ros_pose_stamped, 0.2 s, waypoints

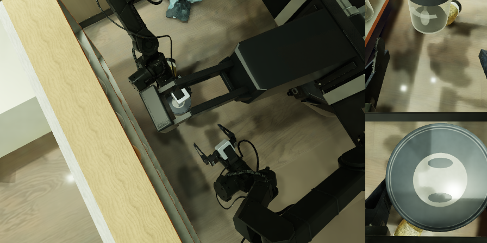R 300 -81 252, -8 53 -84, 99 13 -1, 88. L 264 79 270, 18 -91 -38, -98 -20 1, 101. Camera 382 118 1055, -8 -16 -98, -89 46 0
right_pose: {position: {x: 0.3001, y: -0.0813, z: 0.2516}, orientation: {x: -0.633, y: -0.722, z: -0.181, w: 0.215}}
right_gripper: {position: 0.0885}
left_pose: {position: {x: 0.2644, y: 0.0789, z: 0.2702}, orientation: {x: 0.646, y: -0.523, z: 0.429, w: 0.354}}
left_gripper: {position: 0.1006}

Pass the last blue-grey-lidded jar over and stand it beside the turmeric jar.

right_pose: {position: {x: 0.2877, y: -0.0182, z: 0.2821}, orientation: {x: -0.609, y: -0.737, z: -0.189, w: 0.227}}
right_gripper: {position: 0.0663}
left_pose: {position: {x: 0.2644, y: 0.0789, z: 0.2702}, orientation: {x: 0.647, y: -0.523, z: 0.428, w: 0.354}}
left_gripper: {position: 0.1010}
